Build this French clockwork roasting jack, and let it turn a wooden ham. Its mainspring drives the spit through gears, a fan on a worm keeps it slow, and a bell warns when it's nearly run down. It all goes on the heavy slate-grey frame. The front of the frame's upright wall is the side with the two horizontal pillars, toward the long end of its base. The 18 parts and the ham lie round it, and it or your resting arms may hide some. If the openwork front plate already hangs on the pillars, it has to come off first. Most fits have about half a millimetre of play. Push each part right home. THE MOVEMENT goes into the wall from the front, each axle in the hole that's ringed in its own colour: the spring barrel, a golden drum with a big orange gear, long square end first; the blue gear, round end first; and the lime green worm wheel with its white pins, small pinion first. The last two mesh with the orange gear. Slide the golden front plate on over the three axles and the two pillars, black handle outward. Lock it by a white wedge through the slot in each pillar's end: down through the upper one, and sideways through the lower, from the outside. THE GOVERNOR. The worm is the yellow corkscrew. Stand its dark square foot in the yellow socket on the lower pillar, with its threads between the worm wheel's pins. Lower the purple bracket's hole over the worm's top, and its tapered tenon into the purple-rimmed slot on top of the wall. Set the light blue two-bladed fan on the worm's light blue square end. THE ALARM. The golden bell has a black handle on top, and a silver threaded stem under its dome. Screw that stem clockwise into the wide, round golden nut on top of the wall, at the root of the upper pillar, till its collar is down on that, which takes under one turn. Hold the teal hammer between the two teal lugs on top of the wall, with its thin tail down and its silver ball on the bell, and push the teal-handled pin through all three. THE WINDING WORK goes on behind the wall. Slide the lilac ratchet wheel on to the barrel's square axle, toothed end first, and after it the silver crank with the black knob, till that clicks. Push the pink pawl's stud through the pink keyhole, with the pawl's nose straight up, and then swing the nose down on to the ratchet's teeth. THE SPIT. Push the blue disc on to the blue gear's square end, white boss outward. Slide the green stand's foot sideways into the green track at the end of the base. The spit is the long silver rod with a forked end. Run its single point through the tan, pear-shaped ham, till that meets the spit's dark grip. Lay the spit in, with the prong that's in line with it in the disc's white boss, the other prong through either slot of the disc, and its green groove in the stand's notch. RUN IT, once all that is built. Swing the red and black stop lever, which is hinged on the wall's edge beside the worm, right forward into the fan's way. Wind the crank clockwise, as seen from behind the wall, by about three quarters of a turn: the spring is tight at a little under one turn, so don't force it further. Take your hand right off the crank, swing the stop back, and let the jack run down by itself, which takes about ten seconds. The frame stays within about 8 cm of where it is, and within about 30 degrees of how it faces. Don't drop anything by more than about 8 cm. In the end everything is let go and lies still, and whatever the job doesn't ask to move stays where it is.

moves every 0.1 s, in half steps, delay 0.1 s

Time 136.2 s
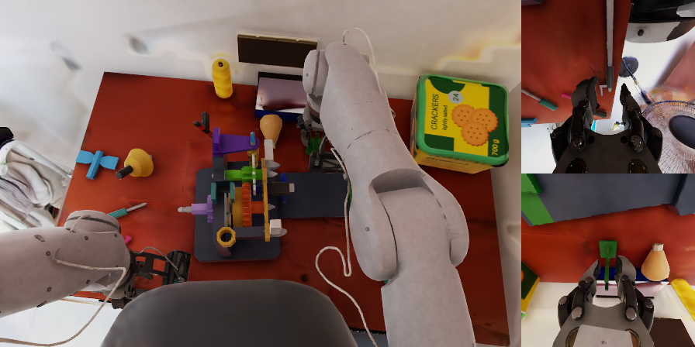C568 R533701355499600502400499507026e545614280 L441701268498599487497487401036e425567247

R500520498e513514507
R496512498498502502477
R498508500500502500477
R500504500500500500488
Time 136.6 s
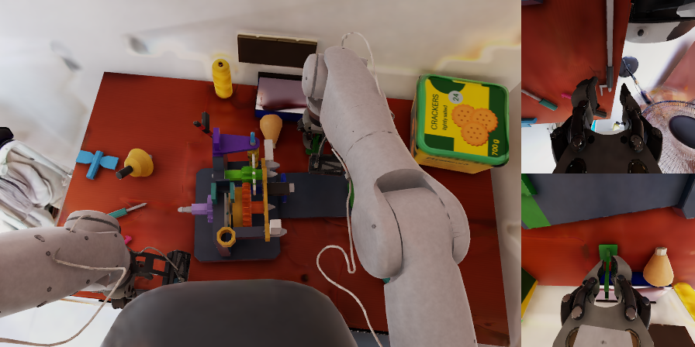C568 R533704355499600502400499507009e546616281 L441701268498599487497487401036e425567247

hold
R500504498
R498504498
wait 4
R500486498
R500468498
R502446498501500494496
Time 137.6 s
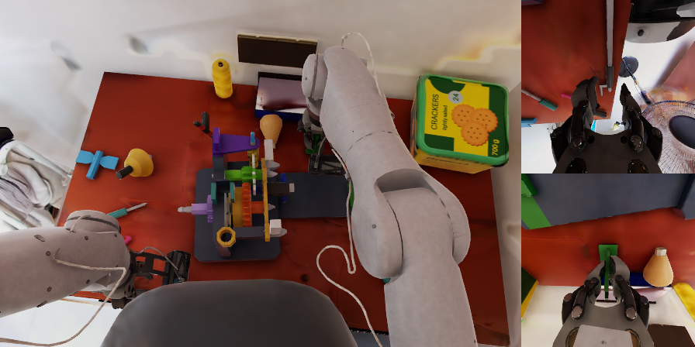C568 R533703354499600501400499507005e546614280 L441701268498599487497487401036e425567247

R504434498507498487496
R505438491509492475496
R510444485510490467496
R508448481510490463496
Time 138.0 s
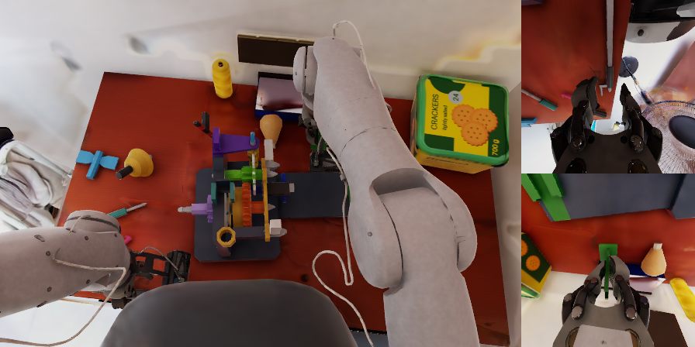C568 R534693352511599505401511504005e542606277 L441701268498599487497487401036e425567247

R510448481510490463496
R508448483512490462496e468460467
R510450483512490462496e475464471
R511476487507492471496
